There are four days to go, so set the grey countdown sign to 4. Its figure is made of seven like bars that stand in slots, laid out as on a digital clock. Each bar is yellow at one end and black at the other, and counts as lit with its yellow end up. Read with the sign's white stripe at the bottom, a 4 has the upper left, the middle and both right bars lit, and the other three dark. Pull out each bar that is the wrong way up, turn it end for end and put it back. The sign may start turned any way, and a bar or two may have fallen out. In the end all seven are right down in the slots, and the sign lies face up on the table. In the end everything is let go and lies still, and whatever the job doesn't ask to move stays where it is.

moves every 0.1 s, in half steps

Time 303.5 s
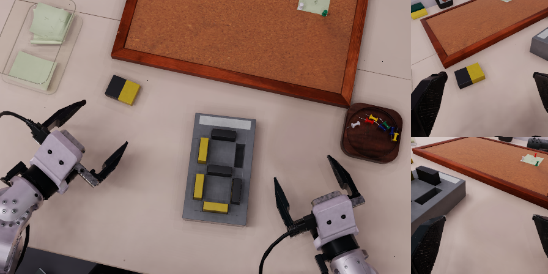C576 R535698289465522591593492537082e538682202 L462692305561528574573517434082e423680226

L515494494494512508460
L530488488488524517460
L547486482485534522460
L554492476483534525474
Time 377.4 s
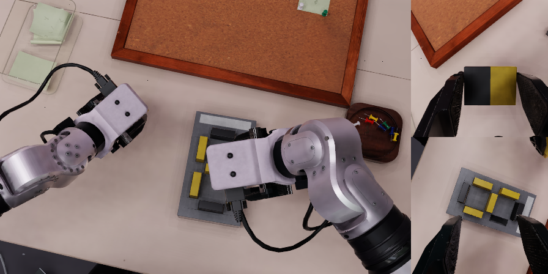C576 R508673282451587501482489598051e553636243 L473697314542564564564529429047e418656260

R494492499501498496500 L541450484542538494490
R494492499e493478506 L539450482542536494490
R494490499499498494500e493476506 L541450482542536494490
R496492499 L540452480540538494490
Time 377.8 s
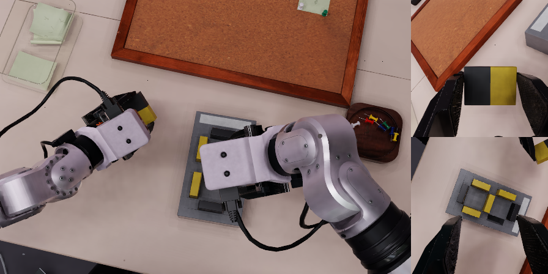C576 R507670282453588501481488597051e553633243 L476693310554552566552542425047e415655257

R496494499497500497500 L538454478540538494490
R496492501499500496500 L536456477540538494490
R494490501 L537456476540538494490
R494492501501500496500 L537456476540538494490
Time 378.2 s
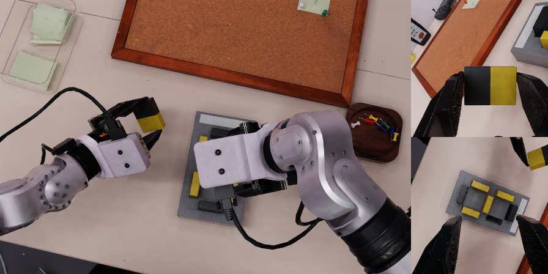C576 R506668283454589501480489597051e551631244 L481688306569537563536558427047e413655255

R497490503501500494500 L533458475540538496490
R497490503e491478504 L531460474538538497490
R494490501e491476504 L531462474538538497490
R496492501499500496500 L530464472538536497490
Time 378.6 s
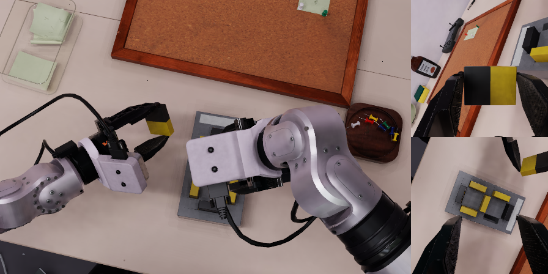C576 R505665283457590501479488597051e550628245 L485684303580524555522573435047e412655254

R496494501 L530466472538536497490
R495492503499500496500 L532466470536538497490
R495490503499502496500 L532466470536538497490
R495490503499502496500 L530464470536538495490e510510506
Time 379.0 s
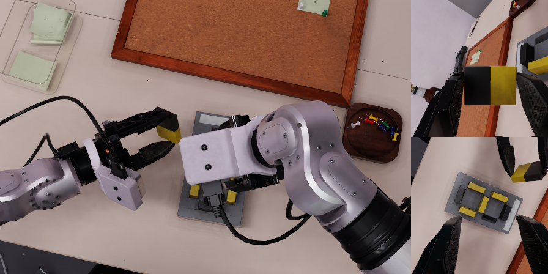C576 R503663284458591502478488597051e549626246 L489680298590515542511585448047e413655255

R497490503501502496500 L530466470536538495490e512512507
R497490505501500496500 L528462472538536495490
R497490505501500494500e488478503 L526464473538536497490
R495490505e486476503 L526464473538536497490
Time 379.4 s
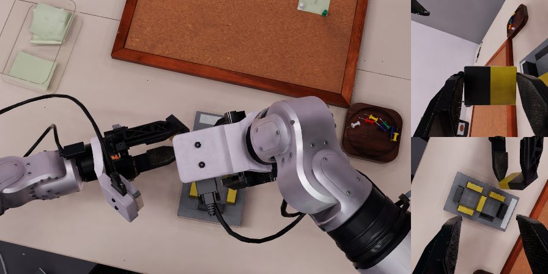C576 R503661284461592503477487597051e547624246 L492677294596507526502594465047e415657257

R495492503 L524466473536536497490
R495496503497500497500 L522468474536536497490
R493494506 L522468472536536497490
R493492506501500496500 L520470474534534496490
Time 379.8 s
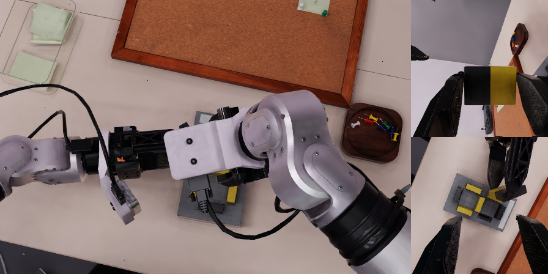C576 R501659285462592502476488596051e545621247 L496674290600504507498599485047e419656260

R497496505 L514476482524524496490
R497498505 L513478485522522497490
R497502505499502496500e488484501 L513476486522520497490
R496502507e486482501 L515476484522522497490
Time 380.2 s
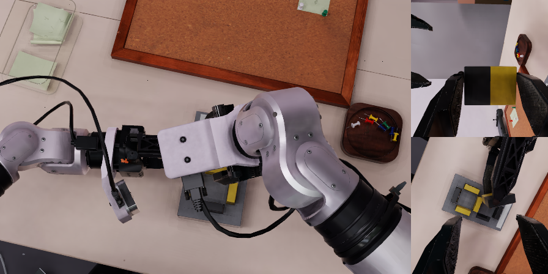C576 R500658285463593503476487596051e544620247 L497672287600503497497600496047e421656263

R497504505 L510480489516516496490
R499510504499502496500 L510480489517518496490
R499510504 L512476489520520497490
R499510504 L513476486524522498490
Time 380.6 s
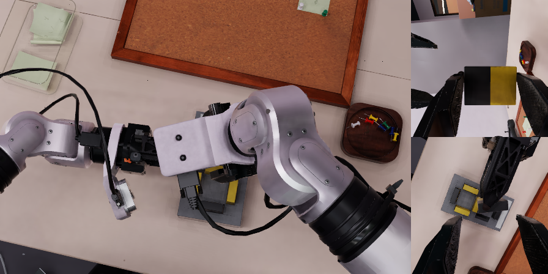C576 R499658286464593503476487596051e543618248 L499671285599504486497600508047e424655265

R500508502 L508480490516516498490
R500506502 L505484495507508496490
R502506501 L504484499503504495490
R502506501 L506482499
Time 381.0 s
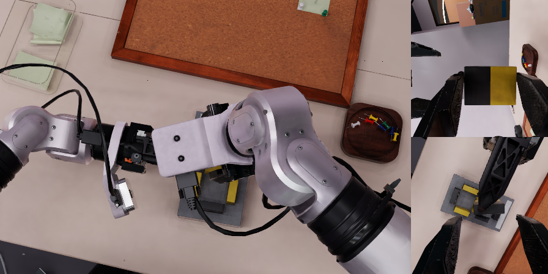C576 R499659286465593503476487596051e542619248 L499671284598505482497599512047e425655266

R502506501 L506486499
R502504501 L506484499
L504486499
L502490500
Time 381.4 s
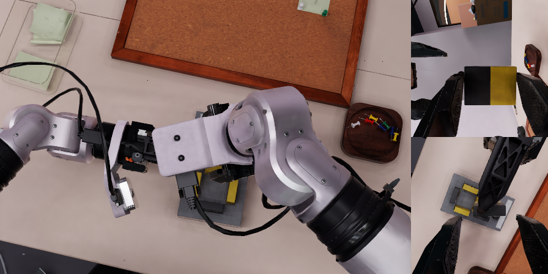C576 R499659286465594503476488596051e542619248 L499669284598504481499599513047e425655266

L502494500
hold
hold
hold
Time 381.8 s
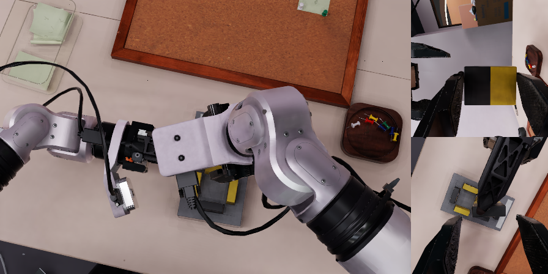C576 R499659286465594503476488596051e542619248 L500669284598503480499599513047e426654266

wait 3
R499510502
R497520505500498498500
R497518505
R497514505
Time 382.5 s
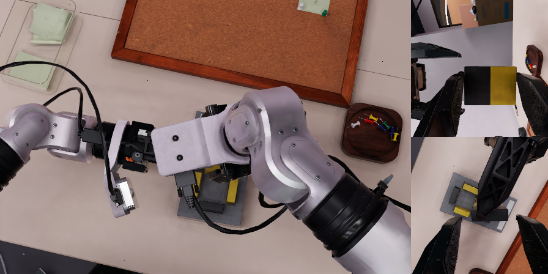C576 R499662286466594502476489596051e542620249 L500669284598503480499599513047e426654266

R497514503
R497516503
R496516501
R494516501
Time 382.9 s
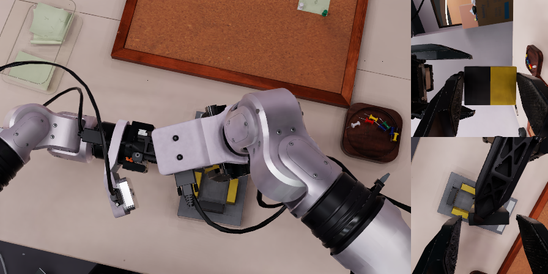C576 R499665287466594503476489596051e542621249 L500669284598503480499599513047e426654266

R494512499
R496506499500498500474
R498500499500498500474
R500500498500498500485
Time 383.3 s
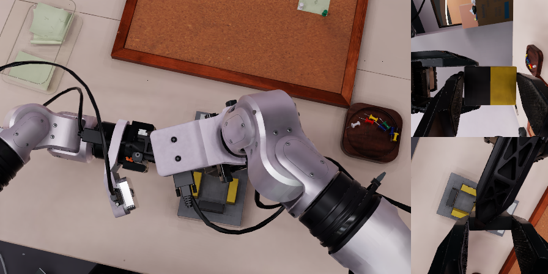C576 R498666287466594502476489596036e542622250 L500669284598503481499599513047e426654266

R498498500502500501491
R498498500502500501491
R498500500502498500491
hold
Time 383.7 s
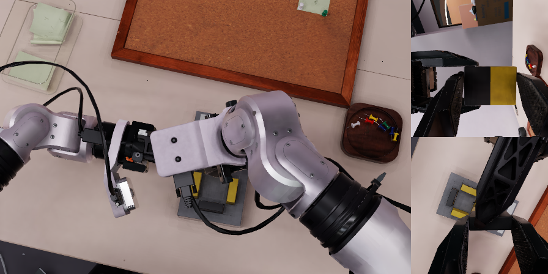C576 R498666287466594503476489596036e542622250 L500669284598503480499599513047e426654266

hold
L500500500500500500518
L500498500500500500518
R506498499 L486498501500500500513
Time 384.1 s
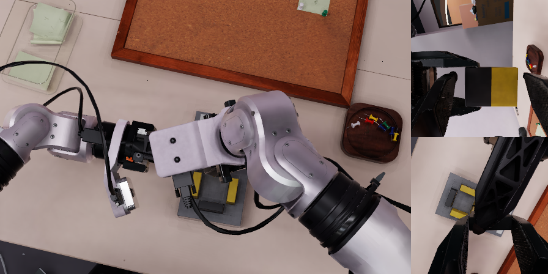C576 R498666287466594503475488596036e542622249 L500669284598503480500599513063e425654266

R516498496 L472498503
R536518506499516506490 L454500507
R553538514498532511490 L443506512
R542532512498528509490 L457508510
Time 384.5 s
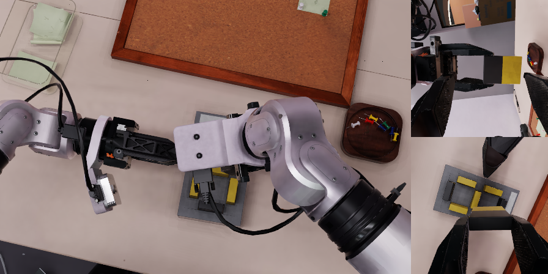C576 R503669288464593506483487598036e546624248 L494667285598501480501599513064e423653266

R534536514498528509490 L457498527493486498500
R534548521498532511490 L453486544489474490500
R530542515498528509490 L461486541490474492500
R524546515500530510490 L473476548491472488500
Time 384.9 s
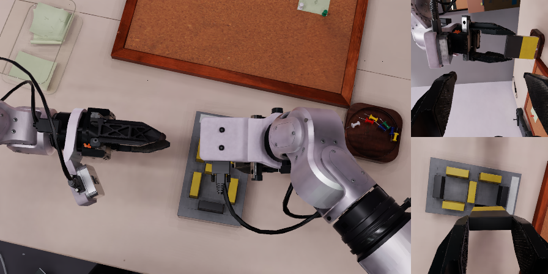C576 R509677291460591513502487599036e549629246 L487665291600497491504600509064e420652263

R522552515500532510490 L480472554489470488500
R517548510498528511490 L481476550491474490500
R506528507499516506490 L485480547491474490500
R501514504501506504490 L488484542492474492500
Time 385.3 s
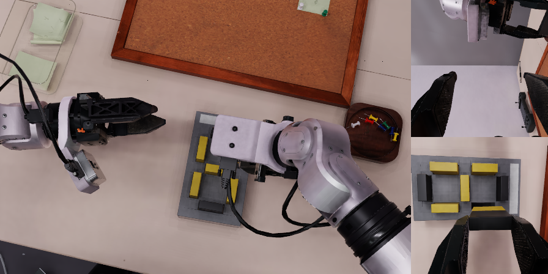C576 R512685292459589518516488598036e551633245 L485661298599490505510599504064e419651263

R500514502 L488482542492474492500
R498512500 L490484533492480494500
R498506500 L493488529492482494500
R500502500 L491492523493484496500
